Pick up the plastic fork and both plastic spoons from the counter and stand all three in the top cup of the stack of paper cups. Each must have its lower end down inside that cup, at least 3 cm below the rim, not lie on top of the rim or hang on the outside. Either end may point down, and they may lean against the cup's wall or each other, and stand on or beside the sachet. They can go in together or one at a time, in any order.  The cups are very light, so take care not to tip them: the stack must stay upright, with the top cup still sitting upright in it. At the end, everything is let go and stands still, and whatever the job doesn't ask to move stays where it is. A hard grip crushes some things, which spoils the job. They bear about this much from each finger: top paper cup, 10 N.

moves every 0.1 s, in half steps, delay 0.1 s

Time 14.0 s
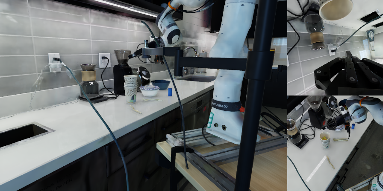C513 R477508546409536479515479403000e585424469

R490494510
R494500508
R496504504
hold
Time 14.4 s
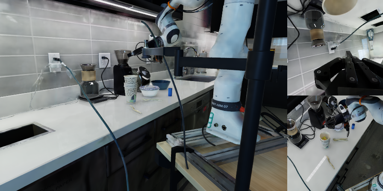C513 R476506547409535478517481403000e584424471

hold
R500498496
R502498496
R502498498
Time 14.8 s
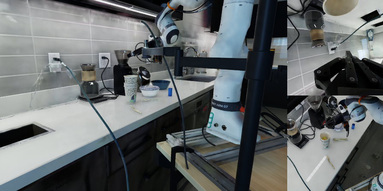C513 R476507547409535477517481403000e584424471

R502498498
R502498498
R502498498
R502498498
R502498498
R505514486498510492540
R507530476493518482540
R512550455488530469540
R515560437486540459540
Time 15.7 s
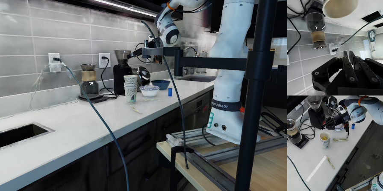C513 R476509547410538481512480403017e584424469

R520564419484548451540
R526566407481552447533
R533568404481556445524
R542572408481556443515
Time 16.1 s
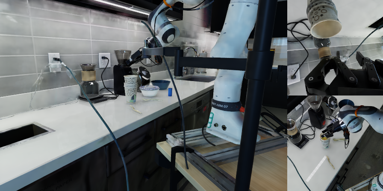C513 R476520537418558496485472405054e588422461

R542574418483554445506
R539572428485552447500
R531570442488550453500
R526570455488548455500
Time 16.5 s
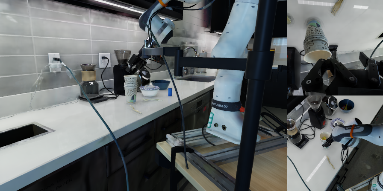C513 R479531524439579507455472415064e590422453

R522576465488548457500
R517580473488548455500
R509590482488550455500
R503598484486550453500
